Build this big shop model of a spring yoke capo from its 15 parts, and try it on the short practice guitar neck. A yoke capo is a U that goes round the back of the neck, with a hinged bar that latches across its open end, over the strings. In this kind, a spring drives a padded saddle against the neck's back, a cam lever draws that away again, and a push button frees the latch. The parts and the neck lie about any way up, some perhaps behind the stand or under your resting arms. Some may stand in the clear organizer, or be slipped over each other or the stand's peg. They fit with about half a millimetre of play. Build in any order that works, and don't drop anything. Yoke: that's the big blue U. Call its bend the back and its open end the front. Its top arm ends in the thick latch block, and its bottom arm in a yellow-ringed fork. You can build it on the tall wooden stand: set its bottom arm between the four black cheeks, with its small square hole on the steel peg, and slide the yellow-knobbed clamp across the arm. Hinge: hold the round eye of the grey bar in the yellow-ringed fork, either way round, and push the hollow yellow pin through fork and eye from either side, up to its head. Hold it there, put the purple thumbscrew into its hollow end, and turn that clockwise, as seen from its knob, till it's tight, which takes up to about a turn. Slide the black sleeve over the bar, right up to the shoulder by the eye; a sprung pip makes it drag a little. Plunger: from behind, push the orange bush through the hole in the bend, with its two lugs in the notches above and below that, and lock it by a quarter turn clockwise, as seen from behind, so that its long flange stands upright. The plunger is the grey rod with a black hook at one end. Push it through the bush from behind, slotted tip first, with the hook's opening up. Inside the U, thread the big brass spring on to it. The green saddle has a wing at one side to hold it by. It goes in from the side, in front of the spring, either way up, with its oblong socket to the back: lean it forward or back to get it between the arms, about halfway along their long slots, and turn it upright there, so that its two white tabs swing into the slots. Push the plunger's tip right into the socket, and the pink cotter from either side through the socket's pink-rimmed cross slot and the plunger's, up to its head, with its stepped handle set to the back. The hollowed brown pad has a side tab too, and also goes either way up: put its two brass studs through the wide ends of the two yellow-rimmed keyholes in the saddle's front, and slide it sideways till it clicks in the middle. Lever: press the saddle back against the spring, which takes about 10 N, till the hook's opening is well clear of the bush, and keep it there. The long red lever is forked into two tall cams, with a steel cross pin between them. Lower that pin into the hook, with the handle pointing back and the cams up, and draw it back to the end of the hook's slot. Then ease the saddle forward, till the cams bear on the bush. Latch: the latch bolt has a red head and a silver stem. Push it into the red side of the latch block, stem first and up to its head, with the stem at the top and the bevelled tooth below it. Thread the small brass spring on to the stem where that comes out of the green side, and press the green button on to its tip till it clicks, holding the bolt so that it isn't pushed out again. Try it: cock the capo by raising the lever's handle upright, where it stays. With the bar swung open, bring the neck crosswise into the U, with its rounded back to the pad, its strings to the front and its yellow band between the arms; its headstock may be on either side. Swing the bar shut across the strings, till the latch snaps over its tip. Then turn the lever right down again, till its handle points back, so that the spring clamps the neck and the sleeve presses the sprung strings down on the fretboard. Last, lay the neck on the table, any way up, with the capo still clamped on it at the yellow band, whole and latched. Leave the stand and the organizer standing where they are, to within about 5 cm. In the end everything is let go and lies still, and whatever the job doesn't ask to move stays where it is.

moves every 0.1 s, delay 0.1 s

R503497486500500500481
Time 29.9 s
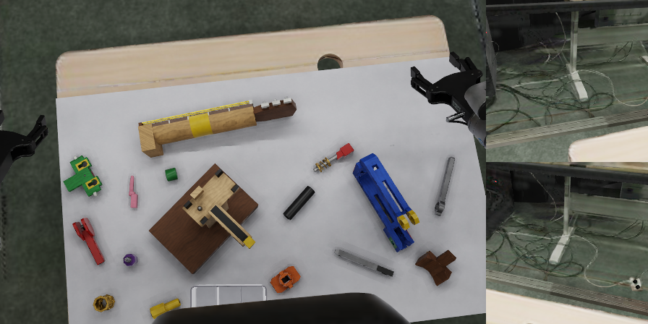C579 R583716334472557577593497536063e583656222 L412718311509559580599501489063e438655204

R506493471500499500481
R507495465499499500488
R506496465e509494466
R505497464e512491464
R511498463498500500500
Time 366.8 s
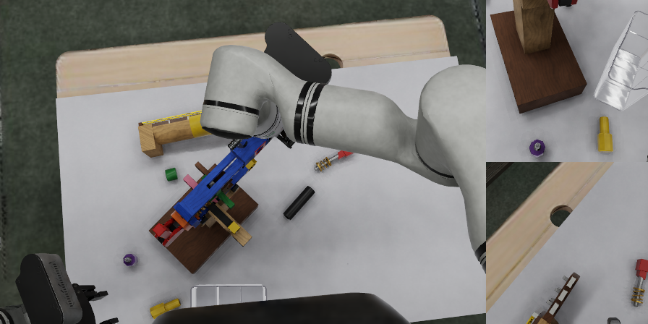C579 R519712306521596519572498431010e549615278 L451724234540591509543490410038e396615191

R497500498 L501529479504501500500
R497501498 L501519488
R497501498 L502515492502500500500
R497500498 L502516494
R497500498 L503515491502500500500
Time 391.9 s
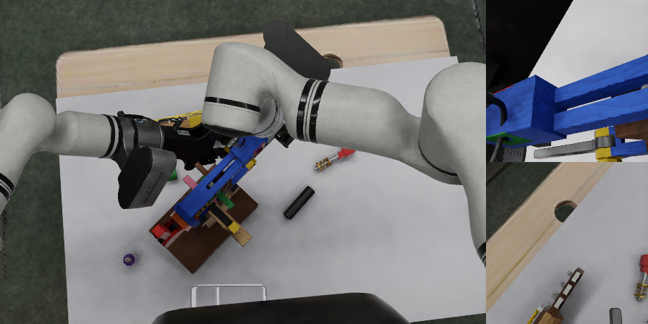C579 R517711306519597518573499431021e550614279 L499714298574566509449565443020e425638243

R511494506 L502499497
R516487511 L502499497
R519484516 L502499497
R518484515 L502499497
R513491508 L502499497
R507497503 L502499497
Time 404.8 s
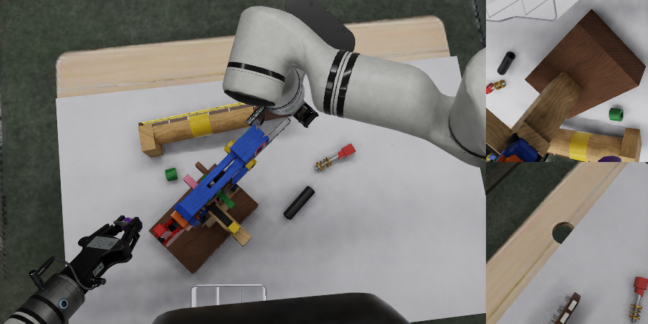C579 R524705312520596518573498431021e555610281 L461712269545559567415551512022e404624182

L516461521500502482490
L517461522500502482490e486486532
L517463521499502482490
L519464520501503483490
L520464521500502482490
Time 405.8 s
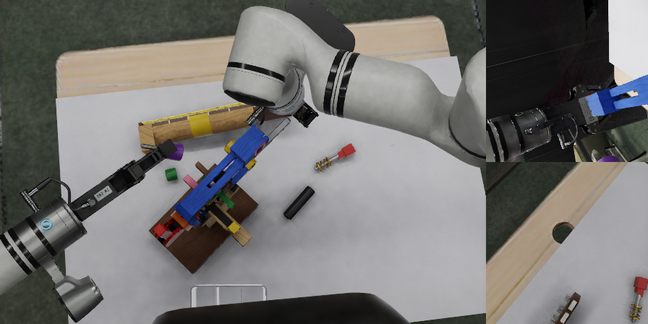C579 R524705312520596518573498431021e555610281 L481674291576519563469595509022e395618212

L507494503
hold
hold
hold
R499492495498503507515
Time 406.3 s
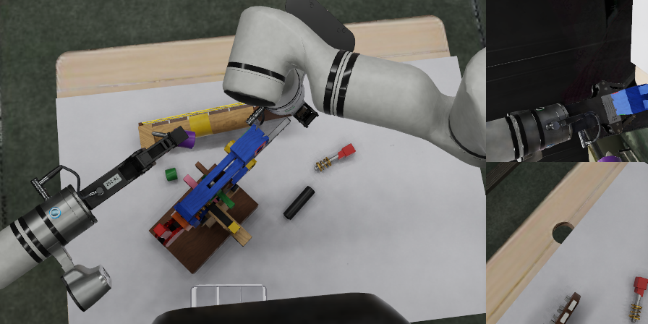C579 R524705312520596518573498431021e557610281 L484671293577514563474596510022e396620213

R498484491496505514515
R501480493495507517509
R500481494494507518500
R498482493494507518500
R498483493495507517500
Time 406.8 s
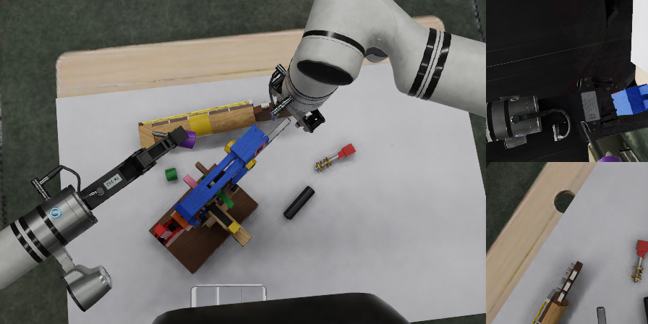C579 R521697307495599509565510425036e575609283 L484671293577514563474596510022e396621213

R497484492495506517500
R497484492494506517500
R496484492494507517500
R496485493494507517500e532517481
R495486492494506518500e529519478
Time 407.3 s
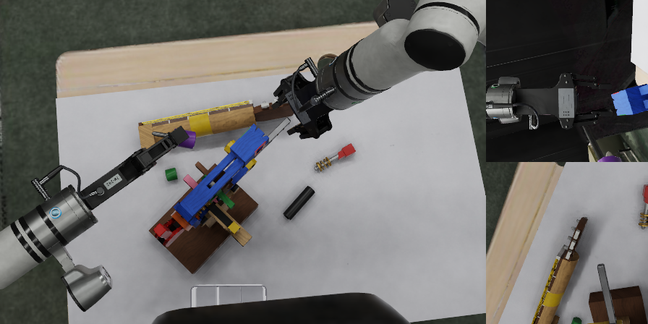C579 R518688303464593501552521417036e595612277 L484671293577514563474596510022e396621213

R495487491494507517500
R494486491494507517500
R494486492494506518500
R494487492494507518500
R492487492494507517500
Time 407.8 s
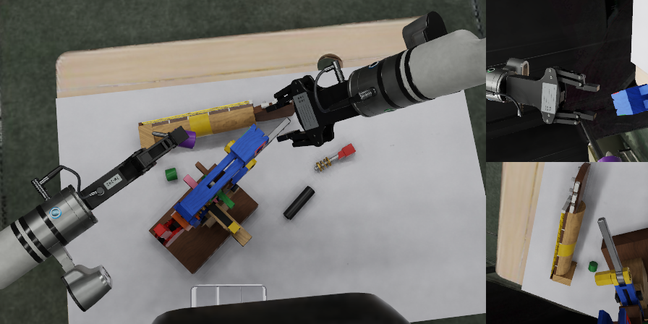C579 R515680298436577498535527410036e607621265 L484671293577514563474596510022e396621213

R491487491493506517500
R490486492493506518500
R490487493493507518500
R490488493494507518500
R490488493494507518500e493528471
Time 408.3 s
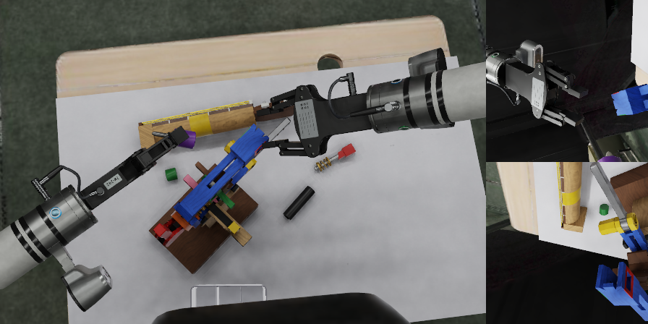C579 R510673294415553499517525405036e610632252 L484671293577514563474596510022e396621213

R490488493493507518500e489528471
R489489492493506518500
R489489493493506518500
R488489493493506518500
R488489493493506518500
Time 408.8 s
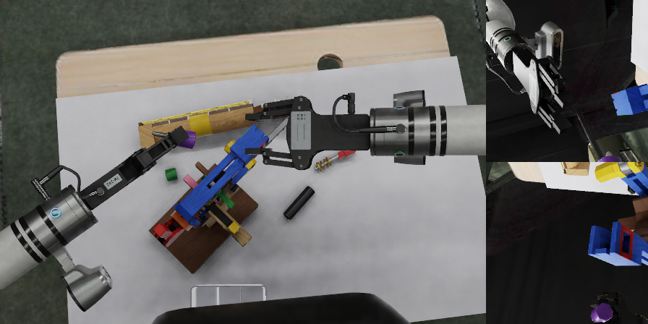C579 R505667291403524505499518402036e604644238 L484671293577514563474596510022e396621213

R491492496495504514500
R494495498497503510500
R494495499497503508500
R494496498497503507500
R495496498498502507500
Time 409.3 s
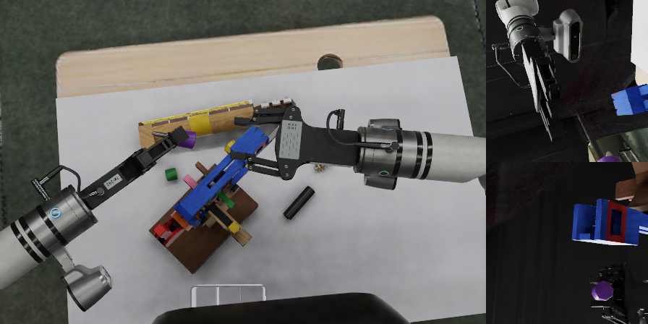C579 R501664289401504511490510401036e597650231 L484671293577514563474596510022e396621213

R497498498498501505500
hold
hold
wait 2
R490510502
R482519503
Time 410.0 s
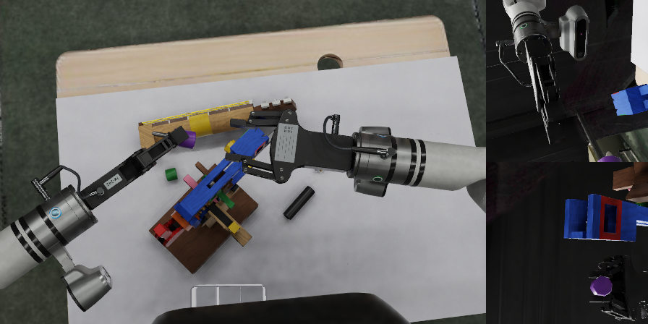C579 R499664289401499512488507401036e594652230 L484671293577514563474596510022e396621213

R479519502500499499500
R485512502
R487508502
R486506501
R487504501
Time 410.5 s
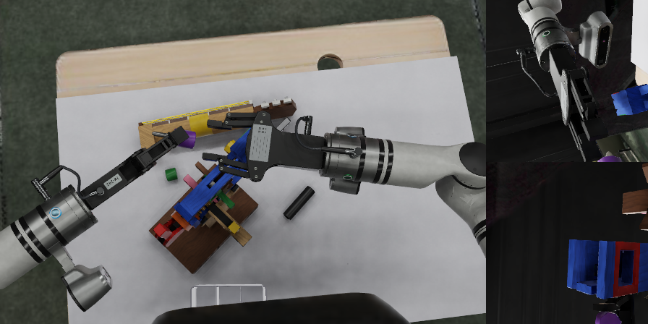C579 R491672290401499512488507401036e588653233 L484671293577514563474596510022e396621213

R491503501e502498506
R492502501e505497505
R494501502
R494501502
R494501501
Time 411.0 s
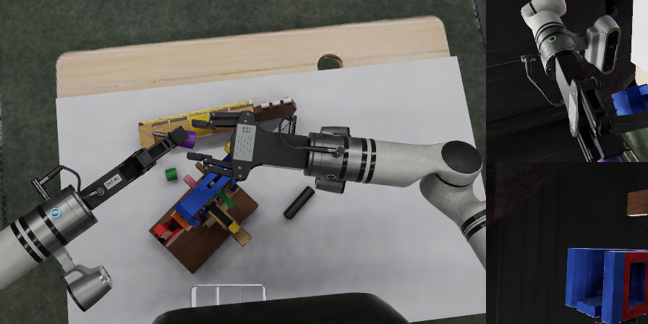C579 R487672290401499512488507401036e587653235 L484671293577514563474596510022e396621213

R493501500
R494501500
R496501500e505498503
Re506497503
R501501502
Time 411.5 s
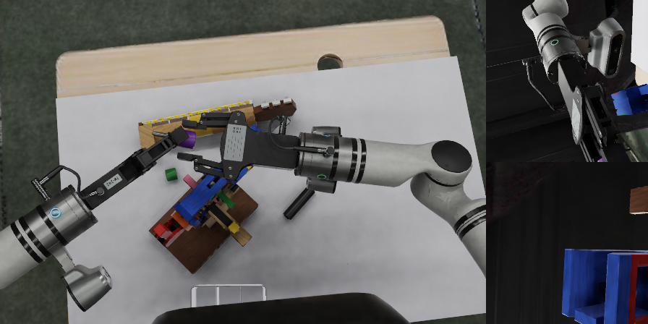C579 R484672290401499511488507401036e587653236 L484671293577514563474596510022e396621213

hold
hold
R500501500500500499465
R500500500500500499465
R501500500500500500478
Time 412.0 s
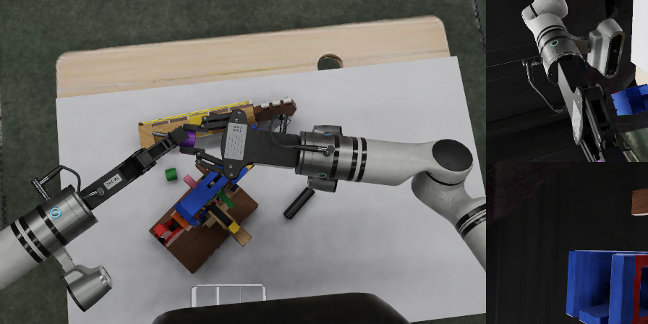C579 R484673291401500512488507401022e587653237 L484671293577514563474596510022e396621213

R501500500500500500480
R500500500500500500480
R500500500500500500480
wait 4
L500500500500500500514
L500500500500500500514
L500500500500500500511
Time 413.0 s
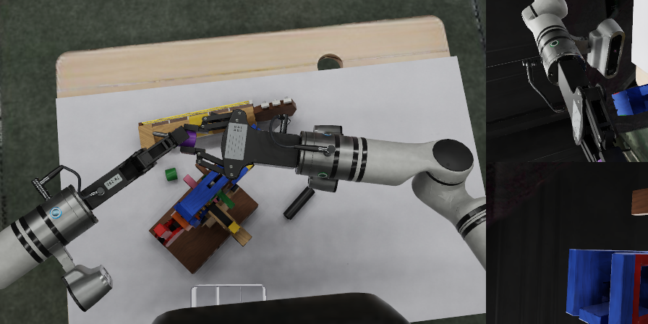C579 R484673291401500512488508401022e587653237 L484671293577514563475596510027e396621213

hold
hold
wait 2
L491499493
L482497486
L472500488498498502500
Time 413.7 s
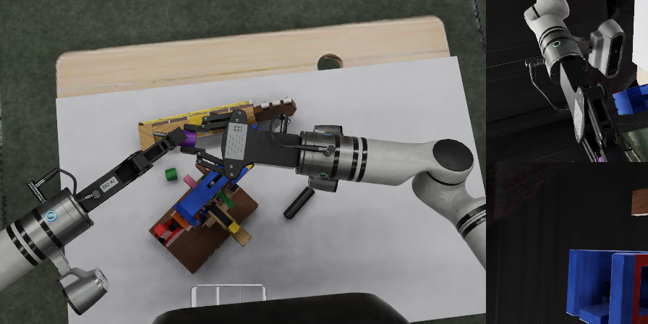C579 R484673291401500512488508401022e587653237 L482670291577513563475596511034e395619212

L468502494497496504500
L466504503496494506500
L466506510495493507500
L466507512494493507500e496485489
L467508513494492507500e497488489
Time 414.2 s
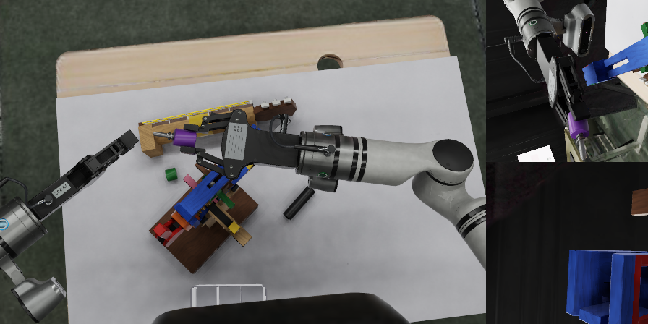C579 R484673291401500512488508401022e587653237 L466672291569524568466594501034e392609207

L468510513495492508500
L468510515494492507500
L481506509496495504500
L482504510496495504500
L474507513494492505500
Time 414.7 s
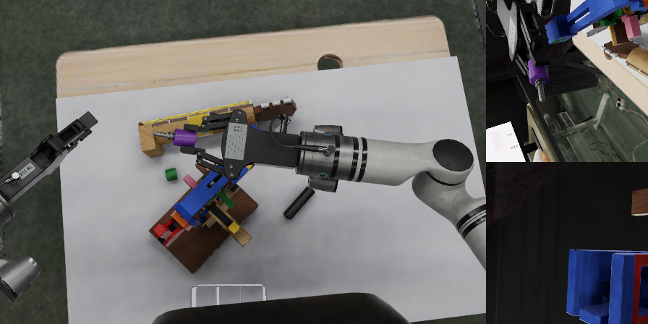C579 R484673291401500512488508401022e587653237 L452677298557538573457589487034e391604205

L468508516494491506500
L470509514493491505500
L469508515492491505500
L473507513493492504500
L472507512492491504500e499492506
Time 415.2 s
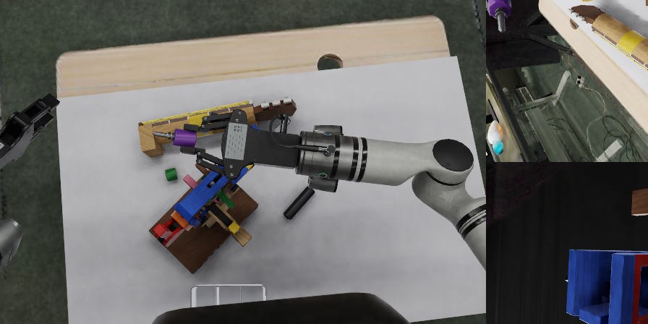C579 R484673291401500512488508401022e587653237 L436682305541552575453582468034e390599208

L468509511490489504500
L479505509494494505500
L482506507492493503500
L476510506488489502500
L478508506487488502500
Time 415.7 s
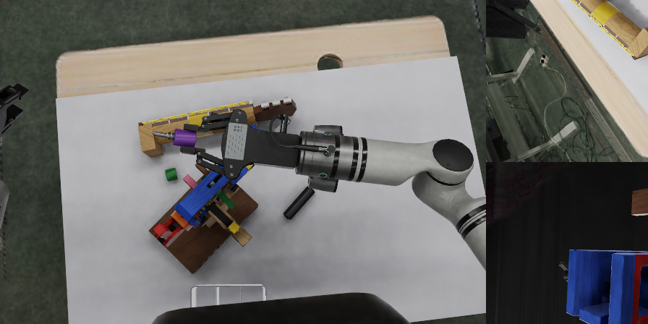C579 R484673291401500512488508401022e587653237 L423687309525567570457573447034e391593214

L483508504487489502500
L491507501486490501500
L496506500486490500500
L505504500486492498500
L511504498485492497500e510495520
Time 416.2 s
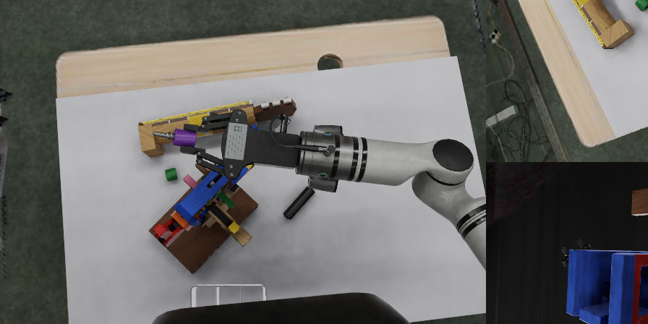C579 R484673291401500512488508401022e587653237 L416693307511584553469554422034e396581232

L520506492483490494500
L528507487483491492500
L531506487483495494500
L535504487483496494500e506518516
L525501492490499496500e501517507
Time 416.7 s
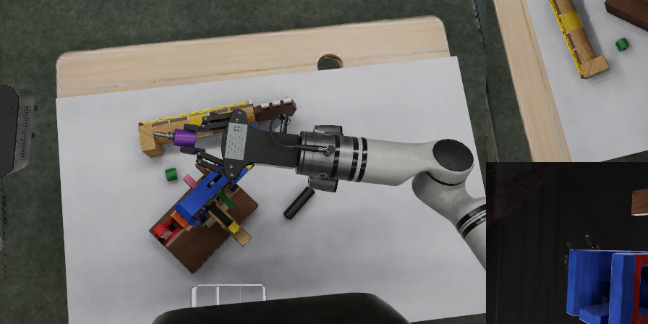C579 R484673291401500512488508401022e587653237 L427695302513595528484530406034e401582241

L522502490491499497500
L527502486487498496500
L532499491490500495500
L530498491490500495500e510513514
L532497489488500495500e512515516
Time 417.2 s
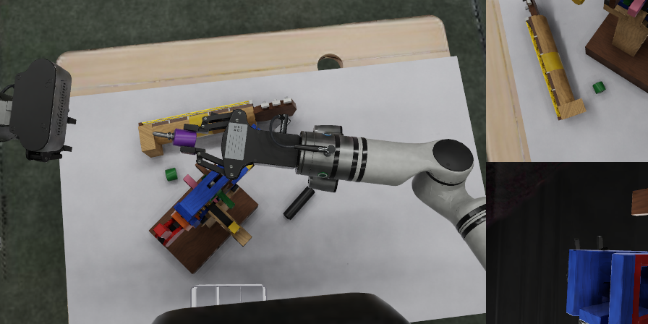C579 R484673291401500512488508401022e587653237 L440695297520598509488512401034e405588248

L535496489489501495500
L535496490489502495500
L536495492489502495500
L536495492490502495500
L524497494494502497500
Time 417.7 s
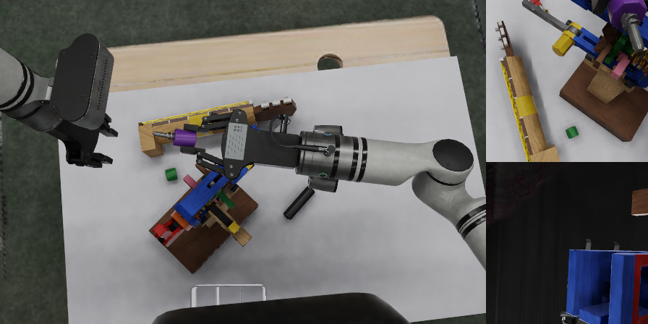C579 R484673291401500512488508401022e587653237 L457693292528595489487493401034e413594256

L518498497495502497500
L518498498494501497500
L520498498495501498500
L517498497496502498500
L513499498497502498500e511510505
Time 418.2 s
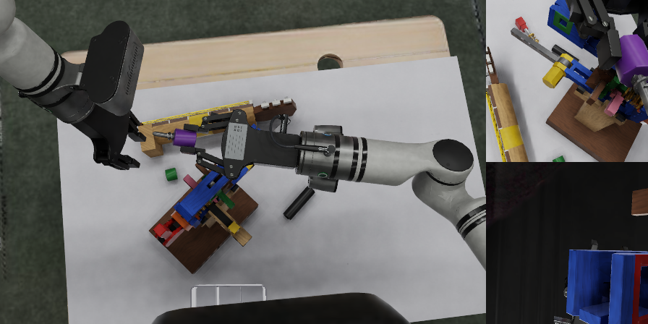C579 R484673291401500512488507401022e587653237 L466692291532592480485484402034e421597262

L510499498497501499500
L508500498
L507500499498501499500
L507499499
L508499499498501499500
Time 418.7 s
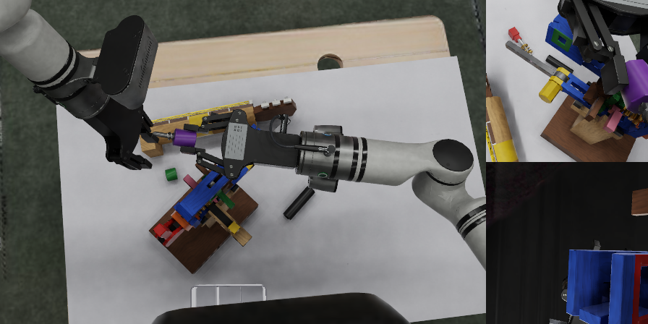C579 R484673291401500512488507401022e587653237 L470692290534591476483480403034e425600264

L507499499
L505499499
L502499499
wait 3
R500501503505502494490
R499501506510504489490
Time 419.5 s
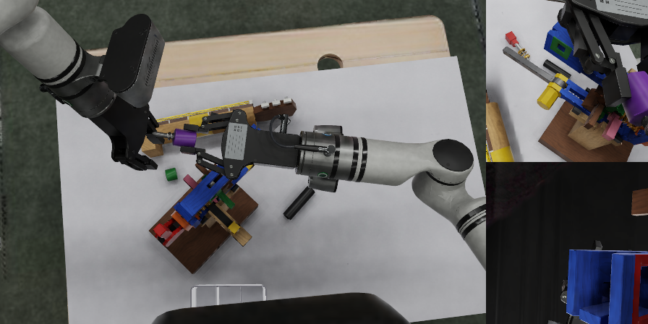C579 R484672291401501512488509401022e588653237 L472692290534590474482479404034e427601265

R501503509513505486490
R502505510513505485490
R502504510513505486490
R502503510513505486490
R502503510513505485490
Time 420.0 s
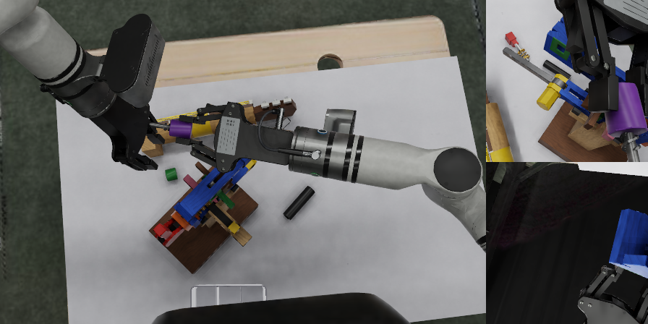C579 R483673294405521522485532406022e596650236 L472692290534590474482479404034e427601265

R502501511515505485490
R503500512516504486490
R502499512517503485490
R501501510516504485490
R499501508514504486490
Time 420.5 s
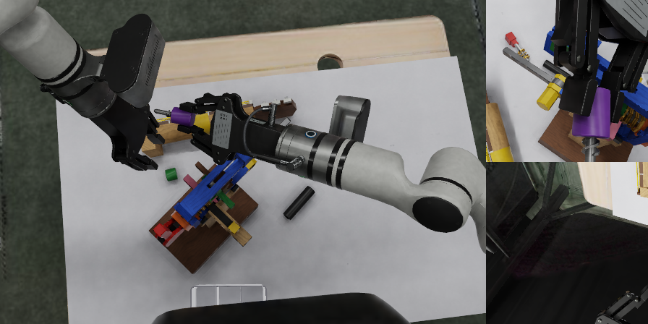C579 R484674299415538537489556418022e599647239 L472692290534590474482479404034e427601265

R499501508512504487490
R499499509513505487490
R505501511511504488490
R510502511509502490490e502497511
R522505514506499492490e526486521
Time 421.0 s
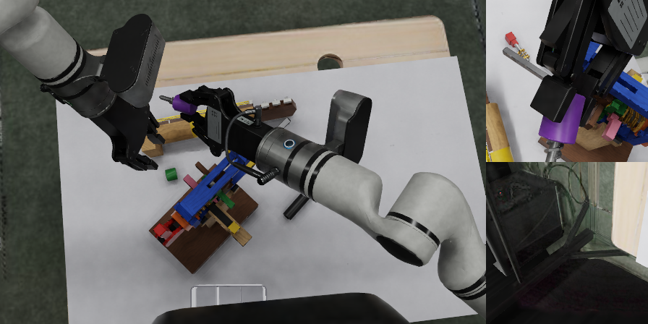C579 R485675304428547552499573432022e588653233 L472692290534590474482479404034e427601265

R530506516505495494490
R532507517502496496490
R532508515501497496490
R532507515501496497490
R534508517501496497490
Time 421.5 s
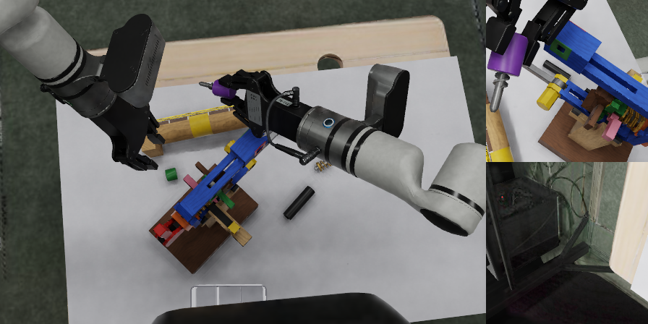C579 R499678310429550549509576436022e603643243 L472692290534590474482479404034e427601265

R523505512501497498490
R522504511501497498490
R527505512501496497490
R536506518501497496490
R531504512504498494490
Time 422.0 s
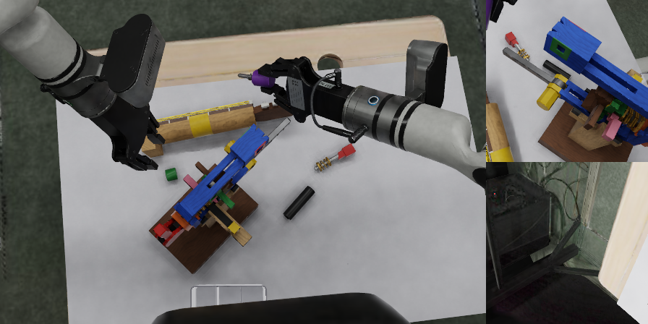C579 R512683315427553544518576437022e616627250 L472692290534590474482479404034e427601265

R529501510508501492490
R516504493510501489490
R509506483511503487490
R504505481513504487490
R505505481513505487490
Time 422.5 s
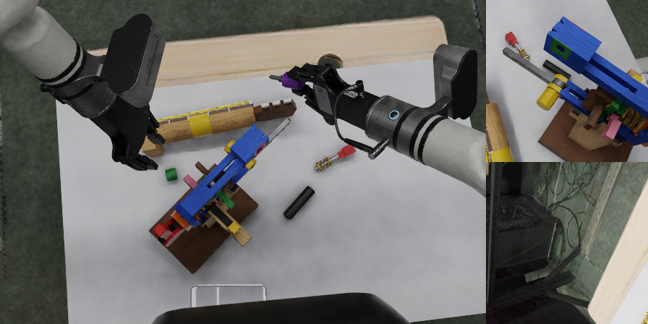C579 R522684314439557554532581450022e617631239 L472692290534590474482479404034e427601265

R504502482512505487490
R503502482512504487490
R502502483512504490490
R503504483510505493490
R501509483506505502490
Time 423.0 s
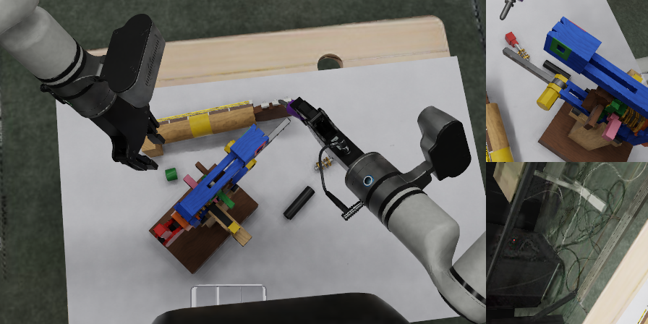C579 R524686304456555571547581466022e604646215 L472692290534590474482479404034e427601265

R498514484503505510490
R498521483501505514490
R495520482500504517490
R496520482500504518490
R497520484500504519490
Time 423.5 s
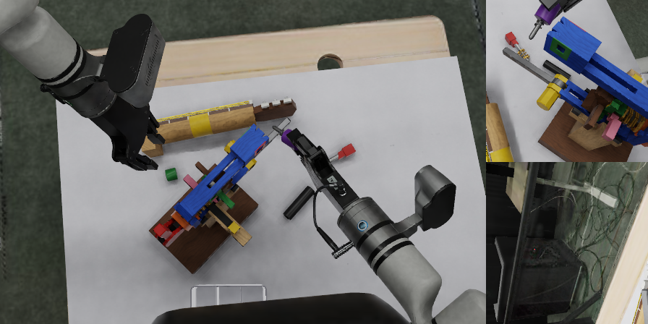C579 R522695295451543576525590466022e594645192 L472692290534590474482479404034e427601265

R496520484499504519490
R495518484500504519490
R494517484500504519490
R495515486500504517490
R496507493500503511490
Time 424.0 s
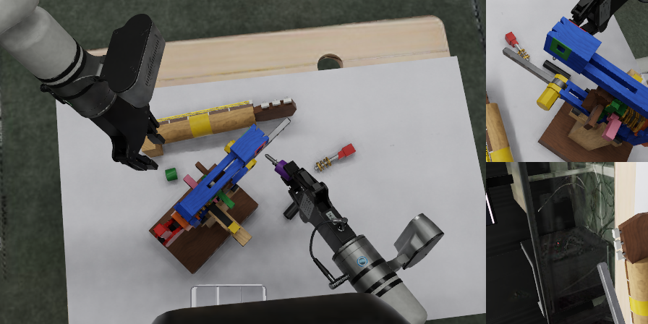C579 R520707286445527579492593463022e583646187 L472692290534590474482479404034e427601265

R496505495501502509490
R496507494501502510490
R497508494500502509490
R496503497501502507490
R498502498501501505490
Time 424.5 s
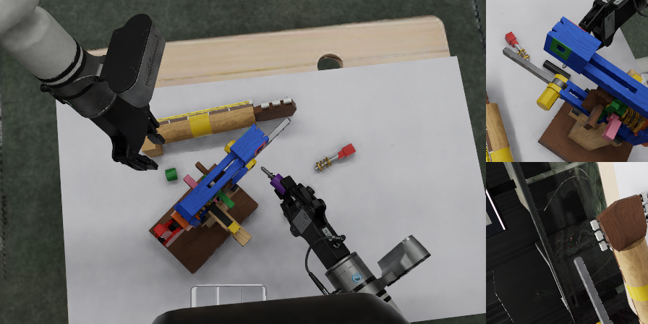C579 R519712282445518582475590464022e578650192 L472692290534590474482479404034e427601265

R497501500501501504490e503505512
R496502502500501503490e503505513
R495503502500500503490
R495502502501500503490
R495501502501501504490
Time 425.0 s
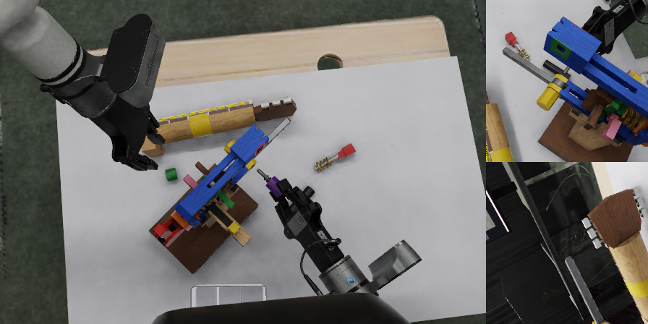C579 R517714282445514582469588464022e577653198 L472692290534590474482479404034e427601265

R497500502
R498498501
R500498501
hold
hold
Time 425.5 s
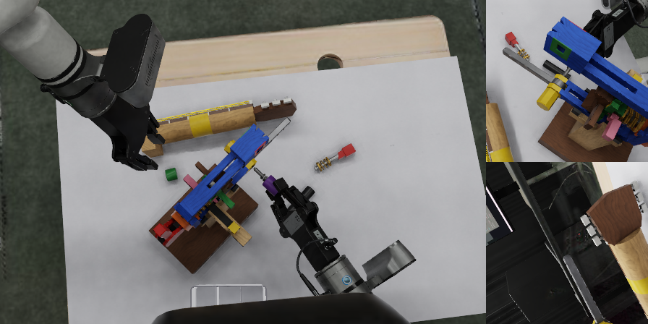C579 R516714282446512583466587465022e575654201 L472692290534590474482479404034e427601264

hold
L504504504505504496500
L507508507510508492500
L504510509512508492500
L503511509512508492500
L504510509512508491500
L504510508512507492500
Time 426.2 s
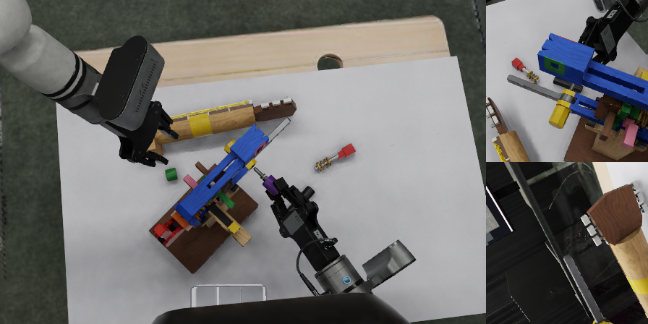C579 R516714282446512583466587465022e575654201 L477696293544588484465501406034e421605261

L505510509513507492500
L505510509513508491500
L504511508512508492500
L506511507511508492500
L507510508511508491500
